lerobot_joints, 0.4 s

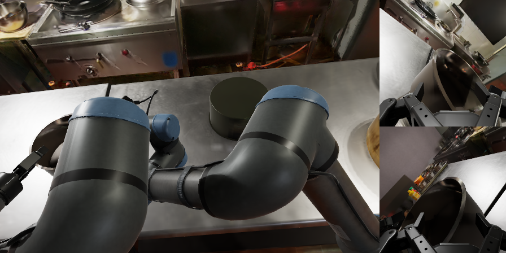R joints -27 -131 -92 26 105 37, 435 416 231, 18 94 -29, 68 -34 -65, 88. L joints 9 -65 -140 -104 24 88, 343 547 236, 94 -12 -31, 12 -75 65, 88. Camera -18 -7 827, 61 12 -78, 7 -99 -10
{"right_j1.pos": -26.8, "right_j2.pos": -131.0, "right_j3.pos": -91.9, "right_j4.pos": 25.7, "right_j5.pos": 104.9, "right_j6.pos": 37.4, "right_grip.pos": 100, "left_j1.pos": 8.6, "left_j2.pos": -65.5, "left_j3.pos": -139.6, "left_j4.pos": -104.2, "left_j5.pos": 23.9, "left_j6.pos": 87.7, "left_grip.pos": 100}

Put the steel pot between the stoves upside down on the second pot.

{"right_j1.pos": -27.4, "right_j2.pos": -129.5, "right_j3.pos": -93.2, "right_j4.pos": 26.0, "right_j5.pos": 104.4, "right_j6.pos": 37.6, "right_grip.pos": 100, "left_j1.pos": 5.1, "left_j2.pos": -65.3, "left_j3.pos": -139.6, "left_j4.pos": -102.0, "left_j5.pos": 22.9, "left_j6.pos": 84.5, "left_grip.pos": 100}
